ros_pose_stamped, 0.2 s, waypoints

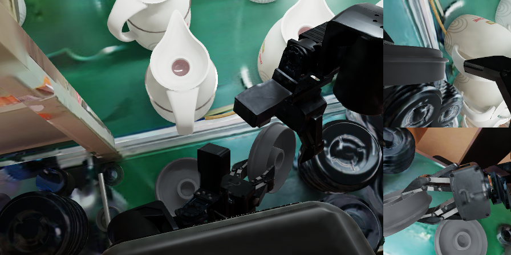R 260 -182 228, -48 16 -86, 82 44 -37, 96. L 228 -145 153, 43 -72 -55, -52 -69 50, 42. Camera 149 9 938, 24 -5 -97, -20 -98 0
right_pose: {position: {x: 0.2600, y: -0.1823, z: 0.2284}, orientation: {x: -0.525, y: -0.810, z: 0.065, w: 0.254}}
right_gripper: {position: 0.0958}
left_pose: {position: {x: 0.2284, y: -0.1445, z: 0.1528}, orientation: {x: 0.862, y: -0.173, z: 0.319, w: 0.354}}
left_gripper: {position: 0.0420}

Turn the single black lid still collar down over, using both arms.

right_pose: {position: {x: 0.2600, y: -0.1823, z: 0.2284}, orientation: {x: -0.525, y: -0.810, z: 0.065, w: 0.253}}
right_gripper: {position: 0.0965}
left_pose: {position: {x: 0.2311, y: -0.1510, z: 0.1494}, orientation: {x: 0.888, y: -0.107, z: 0.279, w: 0.350}}
left_gripper: {position: 0.0000}
